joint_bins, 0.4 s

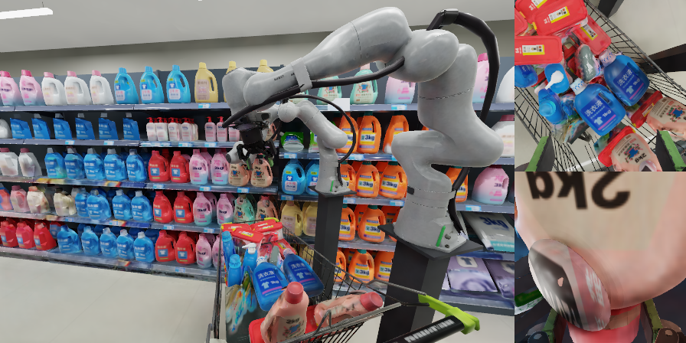R joints -10 45 -19 -98 -55 81 -38, 337 -723 1186, -83 -56 -5, 56 -83 1, 68. L joints 22 30 -49 -92 5 98 98, 544 34 1251, -34 -17 -93, -79 59 18, 88. Camera 734 706 1394, -24 -94 -23, -97 25 0

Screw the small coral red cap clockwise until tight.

128 128 126 129 127 127 127 254 128 128 128 128 128 128 128 254
